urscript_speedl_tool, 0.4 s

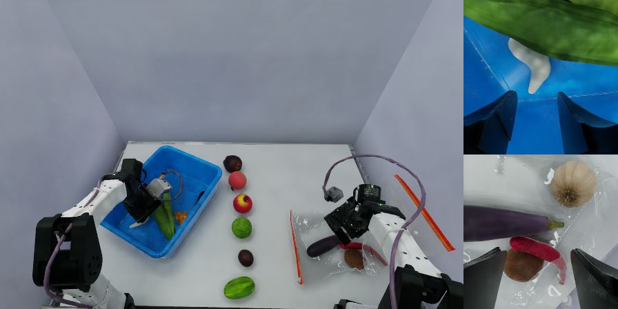R 381 779 344, -1 92 40, 82 -21 53, 70. L -344 795 417, 3 97 24, 69 16 -71, 47. Camera 864, -1 75 66, 100 1 0

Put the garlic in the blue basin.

speedl(in_tool([0.011, 0.009, 0.019, -0.14, 0.07, 0.31]), a=5) # right
rq_move(61) # right
speedl(in_tool([0.000, 0.000, 0.000, 0.00, 0.00, 0.00]), a=5) # left
rq_move(120) # left
